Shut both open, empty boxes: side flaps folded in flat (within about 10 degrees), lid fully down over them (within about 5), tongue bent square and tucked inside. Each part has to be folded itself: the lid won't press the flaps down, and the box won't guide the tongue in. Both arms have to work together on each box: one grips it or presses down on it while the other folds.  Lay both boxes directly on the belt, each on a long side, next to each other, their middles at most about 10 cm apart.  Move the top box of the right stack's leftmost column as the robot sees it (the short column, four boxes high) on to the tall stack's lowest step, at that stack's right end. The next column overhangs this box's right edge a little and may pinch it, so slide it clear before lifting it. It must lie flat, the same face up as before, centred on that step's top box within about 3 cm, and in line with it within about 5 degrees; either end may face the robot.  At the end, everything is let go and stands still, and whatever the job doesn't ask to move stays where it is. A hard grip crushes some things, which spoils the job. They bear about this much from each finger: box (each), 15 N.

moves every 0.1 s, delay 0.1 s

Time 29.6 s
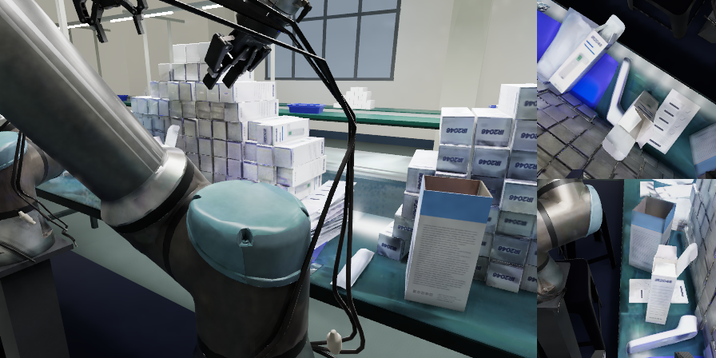C516 R474502416442571539555499583049 L420481455520597515402519504081

hold
hold
L502500499499499500500
L505500496497495499500
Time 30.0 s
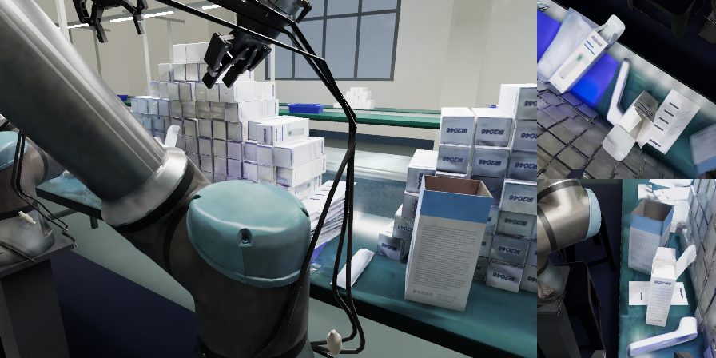C516 R474502416441571540556500583049 L420481455520597515402519504081

L511501492494490498500
L518501487490483496500
L524501482486477495500
L530501478483471494500
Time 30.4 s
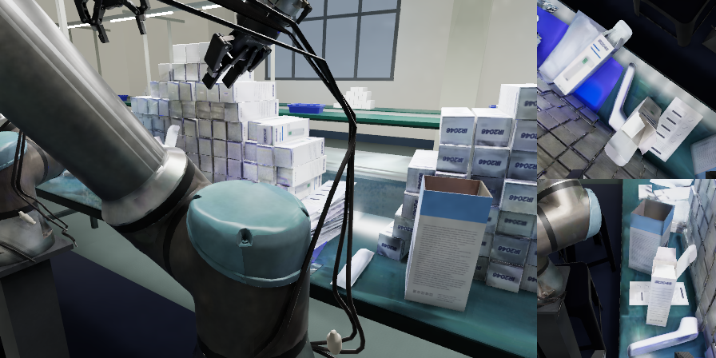C516 R474502416441571539556500583049 L422481453520597513402521496081

L535501474480467494500
L539501472478463494500
L541500470476461495500
L542500470475460496500
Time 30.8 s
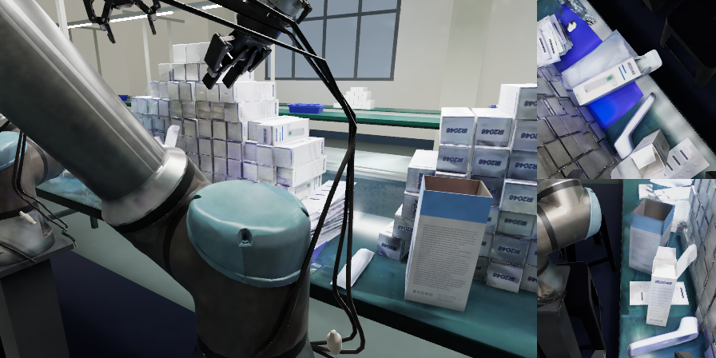C516 R474502416441571539556500583049 L430481447523597503408523468081

L542499470475460498500
L540499471476462499500
L537498473477465500500
L532498477480469501500
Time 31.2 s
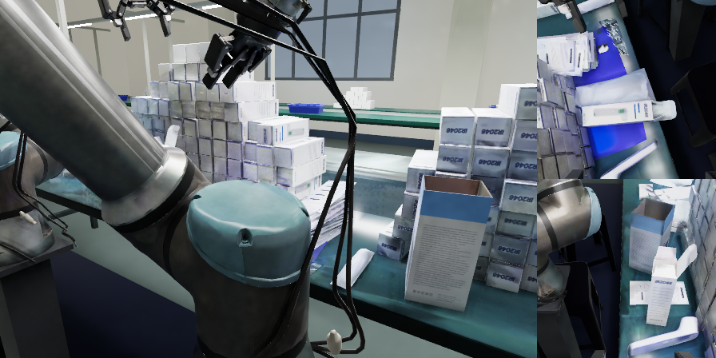C516 R474502416441571539556500583049 L439481440526596491425515436081

L526498481483475501500
L519498486487482501500
L513499491492488501500
L508499495495493500500
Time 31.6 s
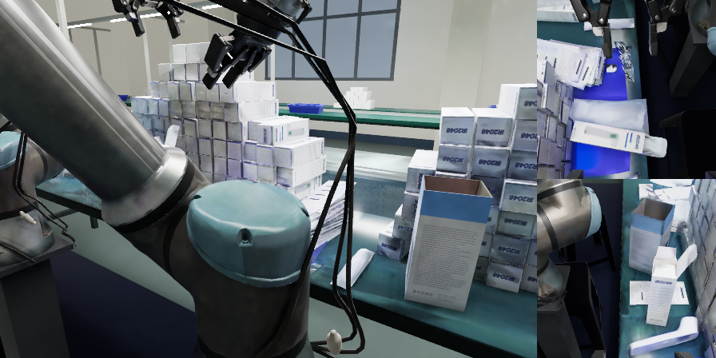C516 R474502416441571539556500583049 L446481435528594483441503420081

L504499498497496500500
L502499499
hold
hold
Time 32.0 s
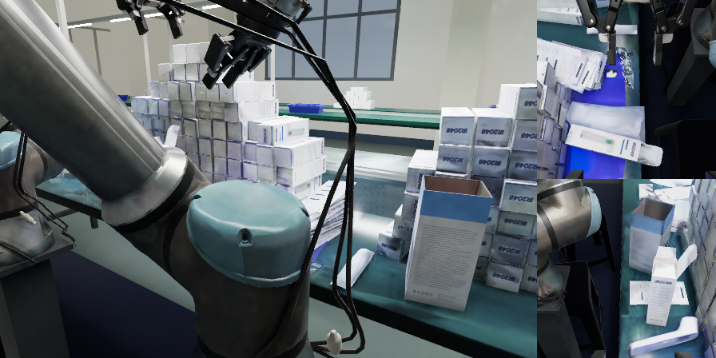C516 R474502416441571539556500583049 L447481434529594481444500417081

hold
R501502500500499499500
R502510501500494496500
R505523503499487491500
R507539506499478485500
R509555510499469479500
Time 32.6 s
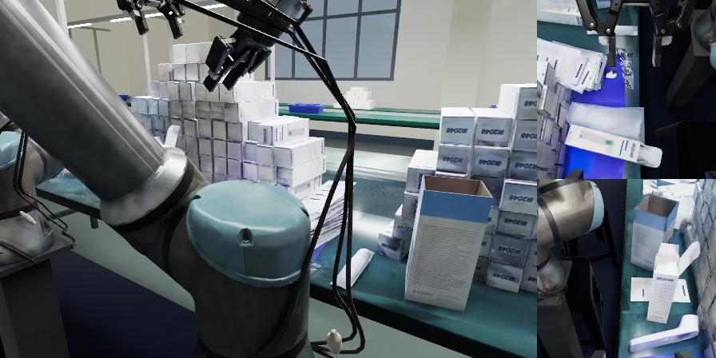C516 R475504417442573537552498585049 L447481434529594481445500417081

R509570515499461474500
R508582521500454470500
R506592527501449467500
R502598532502446466500
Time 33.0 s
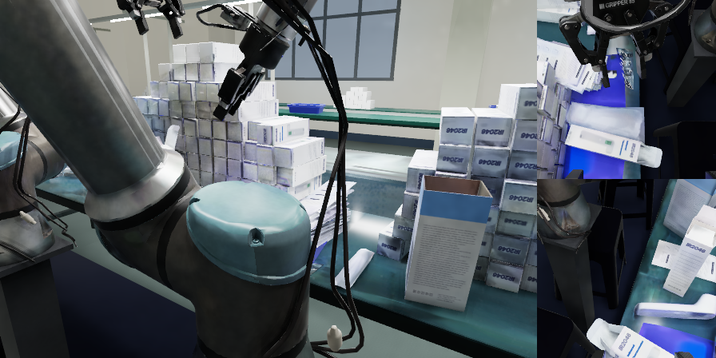C516 R477519420449584520523492597049 L447481434529594481445500417081

R496601536503445465500
R490600538503446466500
R485595538504448467500
R480587536504452470500
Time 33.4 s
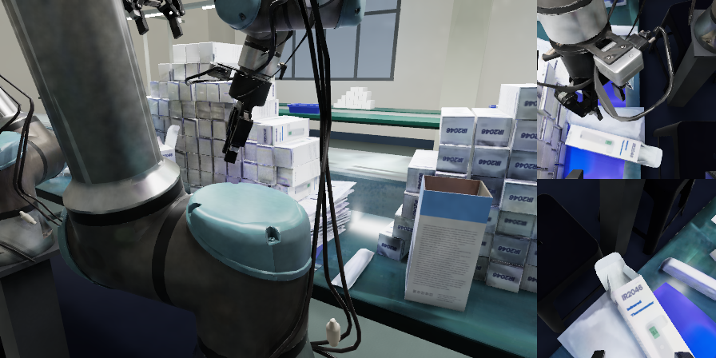C516 R477543428471596503476490597049 L447481434529594481445500417081

R478576531505458474500
R479562525504465478500
R483546517503474484500
R488530511502483490500
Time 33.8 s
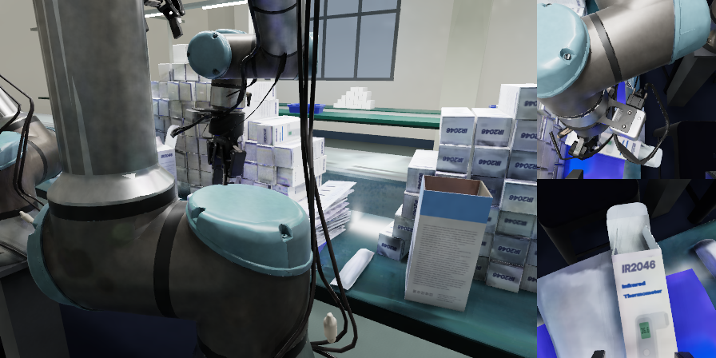C516 R472562436493600499442496581049 L447481434529594481445500417081

R493518506501490494500
R496510502501495497500
R498505501
R499503500
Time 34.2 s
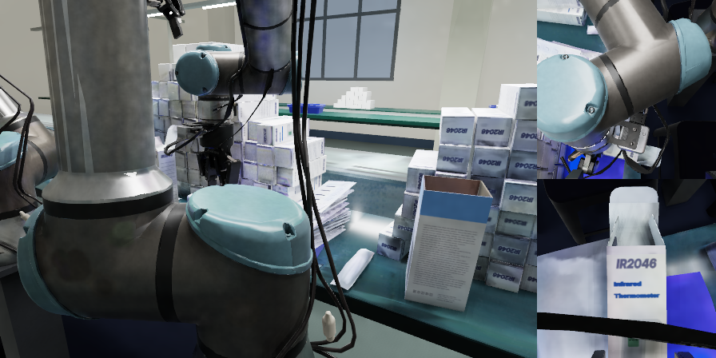C516 R470567438499600500433499574049 L447481434529594481445500417081

R499502499
hold
hold
hold
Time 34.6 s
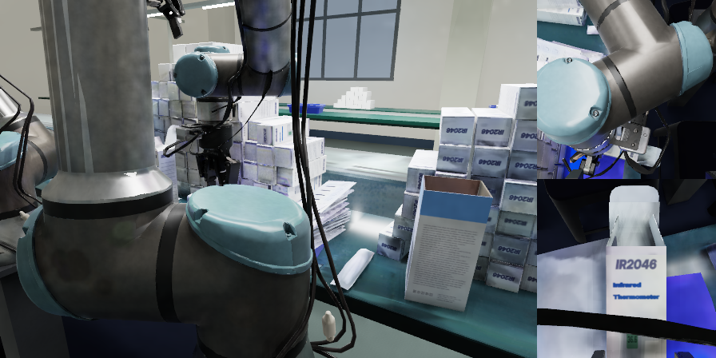C516 R470567438500600501432499574049 L447481434529594481445500417081

hold
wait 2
R501503500500500500512
R501507500500500500512
R501510501500500500512
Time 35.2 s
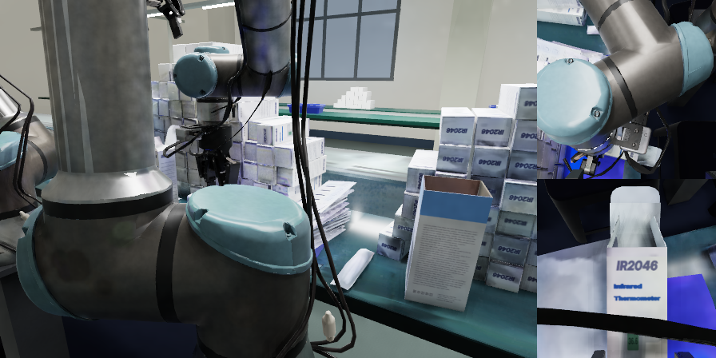C516 R470568438500600501432500574049 L447481434529594481445500417081

R501512501500500500512
R501512501500500500506
R501512501
R501511500
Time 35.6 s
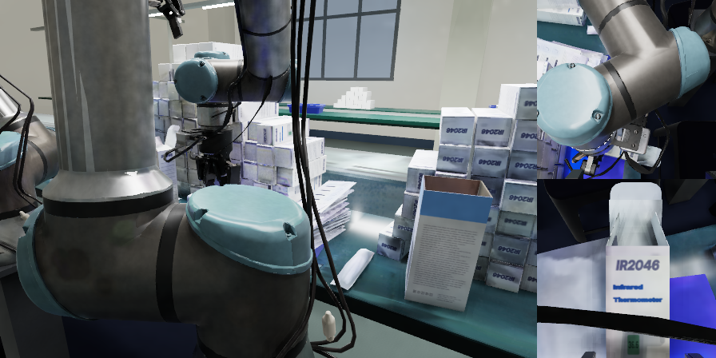C516 R470570438500600501432500574061 L447481434529594481445500417081

R501510500
R500509500
R500508500
R500507500
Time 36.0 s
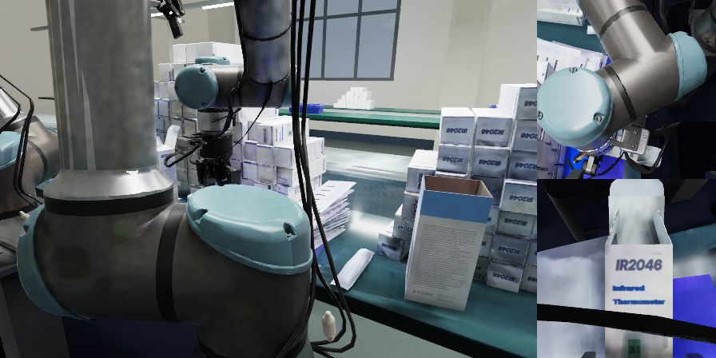C516 R470573438500600501432500574061 L447481434529594481445500417081

R500506500
R500506501
R501505501
R501505501
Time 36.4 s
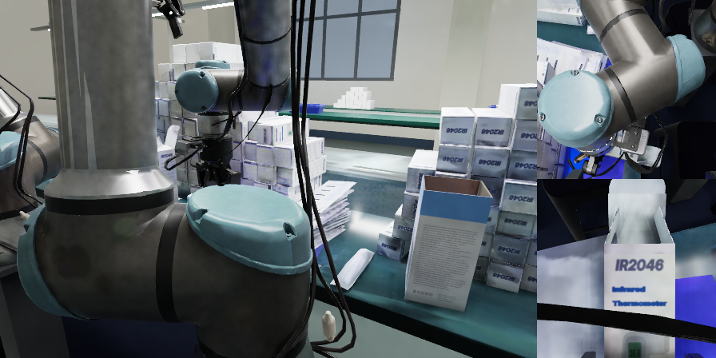C516 R470574438500600501432500574061 L447481434529594481445500417081

R501505500
R500505500
R500504500
R500504500
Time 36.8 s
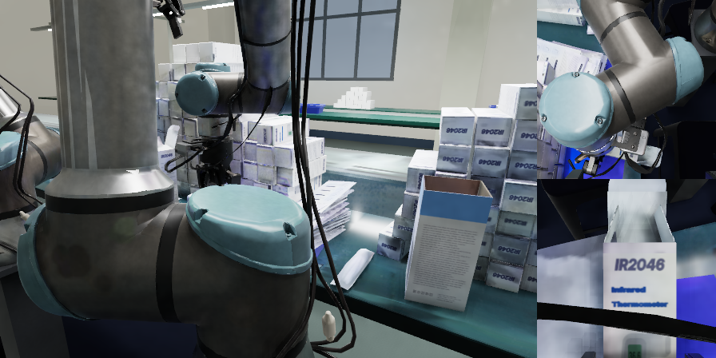C516 R470575438500600501432500574061 L447481434529594481445500417081

R501504500
R501504500
R501504501
R501504501
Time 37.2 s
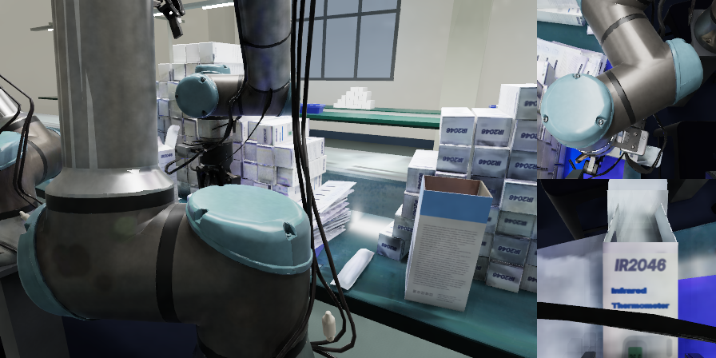C516 R470576438500600501432500574061 L447481434529594481445500417081

R500504501
R500503500
hold
hold
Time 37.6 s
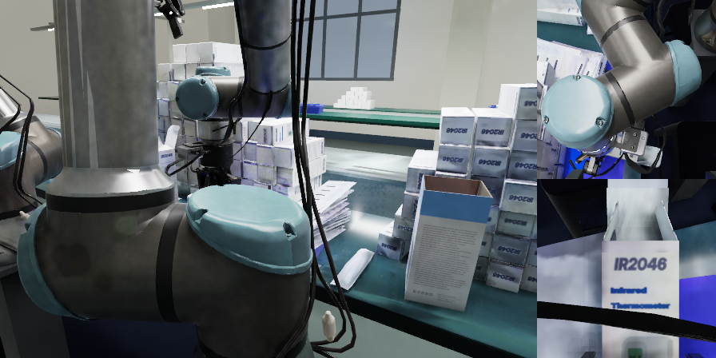C516 R470577438500600501432500574061 L447481434529594481445500417081

hold
R500500500500499500487
R500500501500499500487
R500500501500499500487
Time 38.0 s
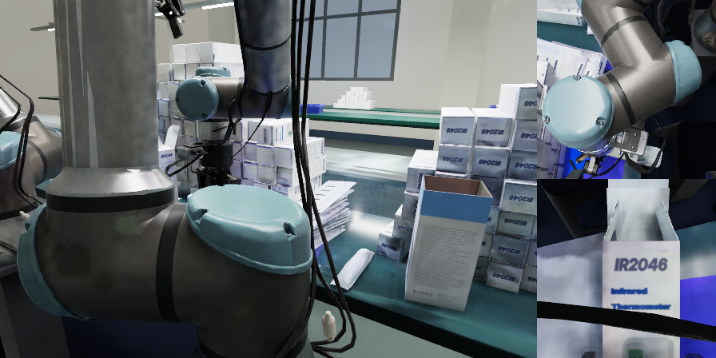C516 R470577438500600501432500573061 L447481434529594481445500417081

hold
R500500501500500500493
R500499501
hold
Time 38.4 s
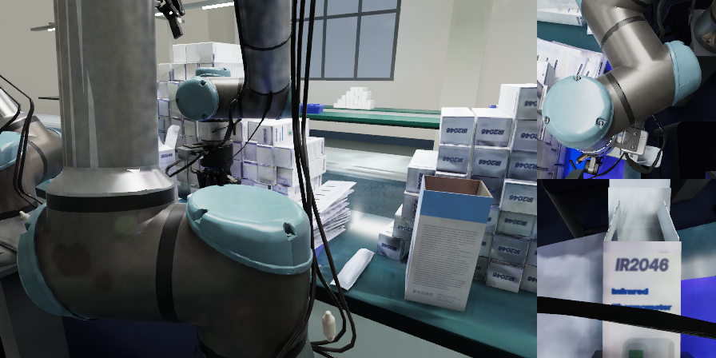C516 R470577438500600500432500573048 L447481434529594481445500417081

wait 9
R500500500500500500506
R500500500500500500506
R500500500500500500506
R500500500500500500506
hold
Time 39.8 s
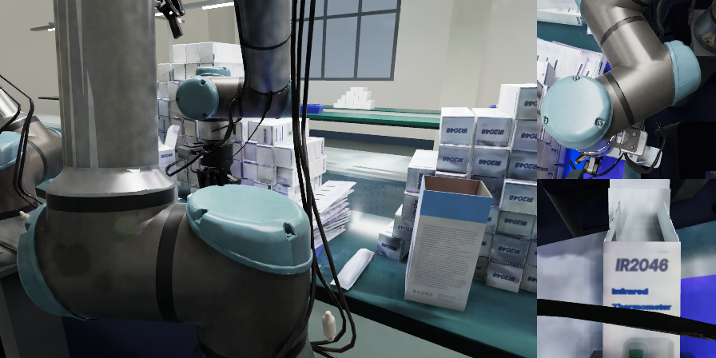C516 R470577438500600500432500573053 L447481434529594481445500417081

R500501500
R500501500
R500500500
R500500500
R500501499
R500501499
R500501499
R500500500500500500494
R500500500500500500494
R500500500500500500494
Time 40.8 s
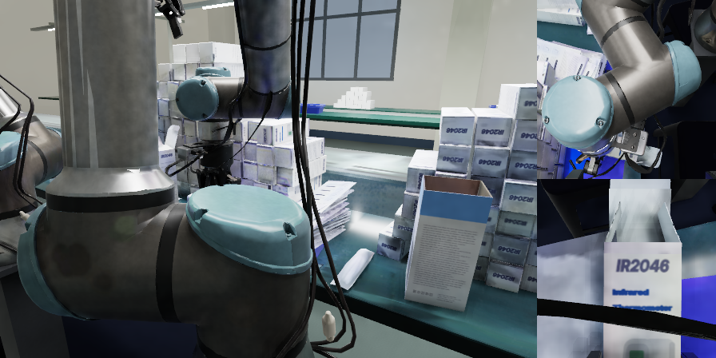C516 R470577438500600501432500573054 L447481434529594481445500417081

hold
hold
hold
hold
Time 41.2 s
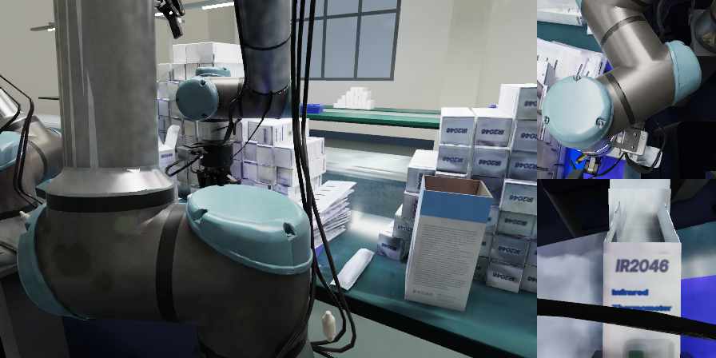C516 R470577438500600501432500573048 L447481434529594481445500417081

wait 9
R500500500500500500506
R500500500500500500506
R500500500500500500506
R500500500500500500506
hold
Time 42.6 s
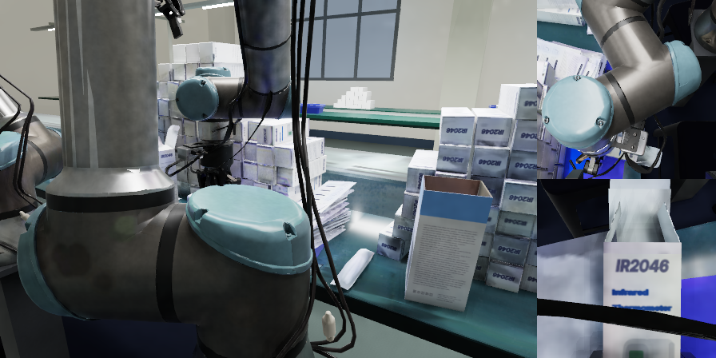C516 R470577438500600501432500573053 L447481434529594481445500417081

hold
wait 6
R500500500500500500493
R500500500500500500493
R500500500500500500493
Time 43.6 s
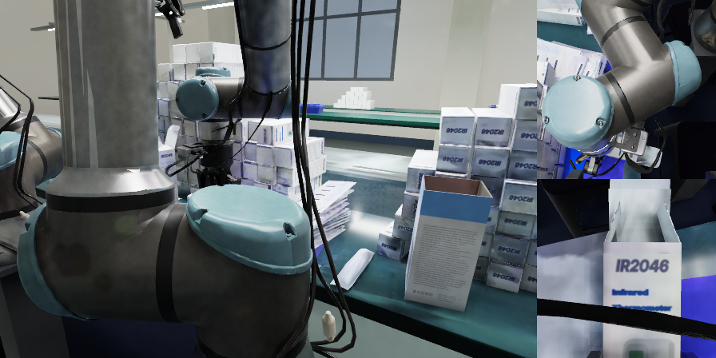C516 R470577438500600501432500573054 L447481434529594481445500417081

hold
hold
hold
hold
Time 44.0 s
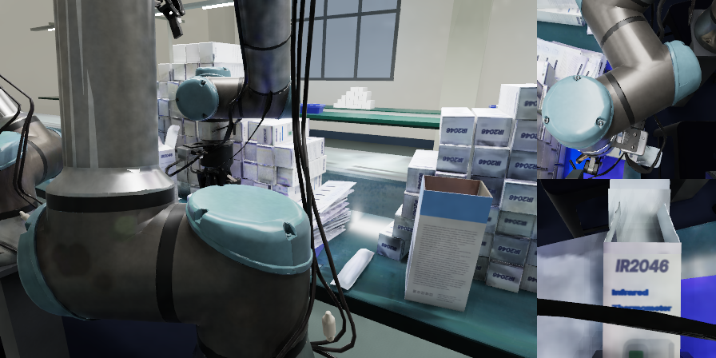C516 R470577438500600500432500573048 L447481434529594481445500417081

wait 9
R501481496
R502462493
R502443491500503502500
R502430492500505503500
R502424494499510506500
R501421496499513509500
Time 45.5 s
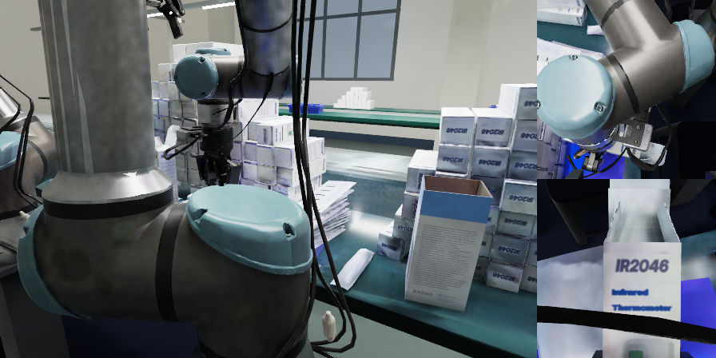C516 R470566436499600500433499574048 L447481434529594481445500417081

R500439498499511508500
R500457499500508506500
R500475499500505503500
R500487500500503502500
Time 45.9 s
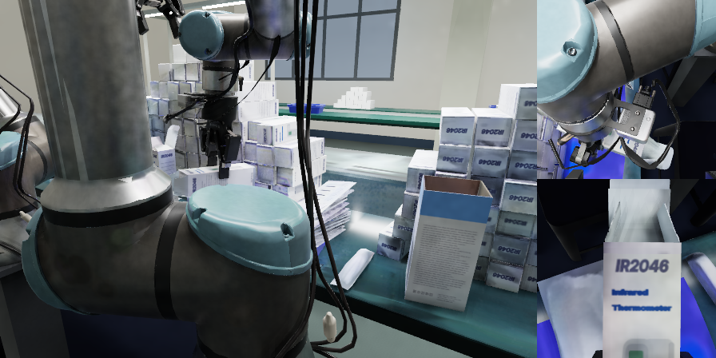C516 R470551435493600500440496580048 L447481434529594481445500417081

R500493500
R500496501
R500498501
hold
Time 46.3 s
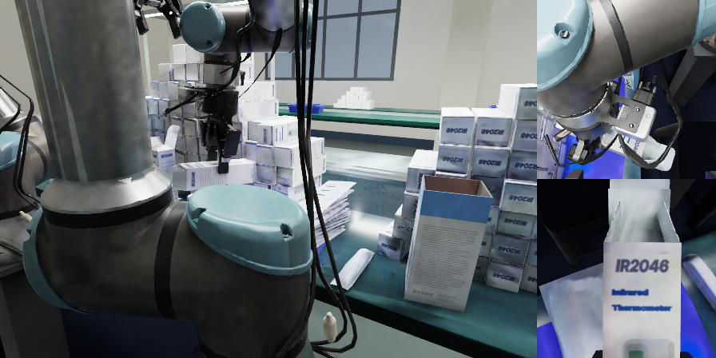C516 R470549435492600500442495581048 L447481434529594481445500417081

hold
R502497498500502501500
R507488491499509505500
R512473481497520512500
R516457470496532520500
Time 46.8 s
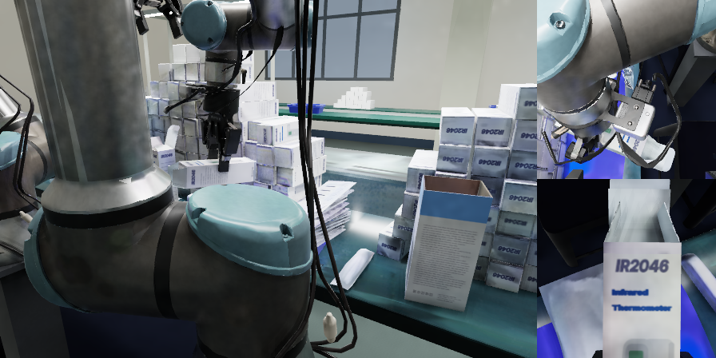C516 R471547435490599500444494583048 L447481434529594481445500417081

R517440461495544528500
R514426456495554534500
R509416455495561538500
R503412460496564541500
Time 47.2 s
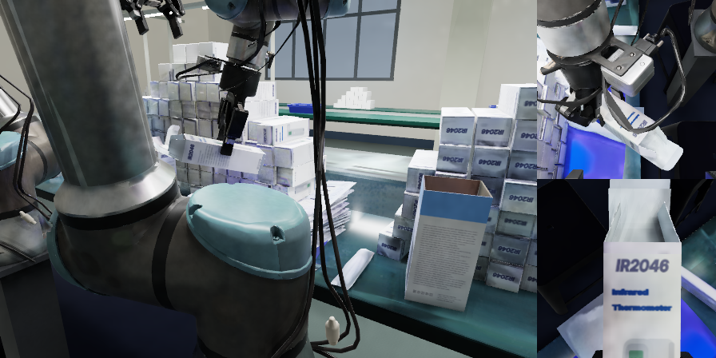C516 R475534427470595503476489596048 L447481434529594481445500417081

R498413467497563541500
R495419477499558538500
R494431485500550533500
R495449492501538525500
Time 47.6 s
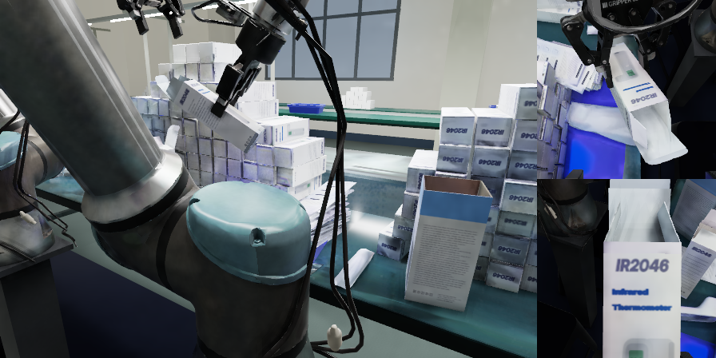C516 R475513418447581524531493595048 L447481434529594481445500417081

R496467496501525517500
R498482498500514510500
R499492499500507505500
R499497499500503502500
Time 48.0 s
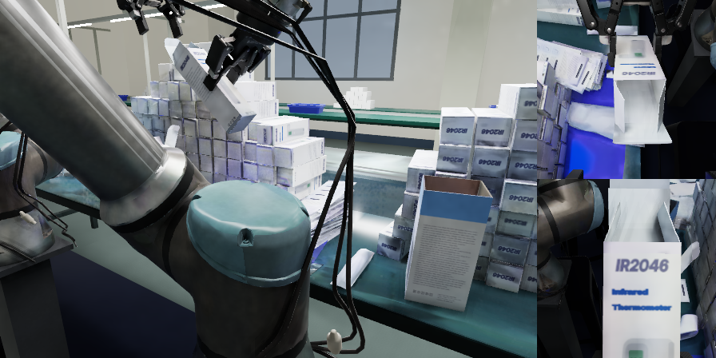C516 R474503416442572538554499584048 L447481434529594481445500417081

hold
hold
hold
hold
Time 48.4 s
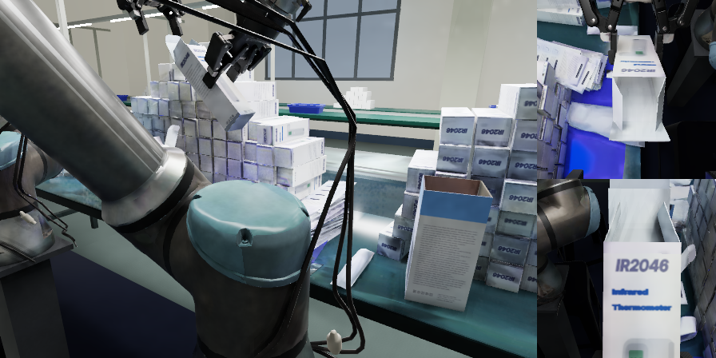C516 R474502416442571540556499583048 L447481434529594481445500417081

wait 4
L514505492
L540513476500501501500
L553518466
L547516470
L533512477
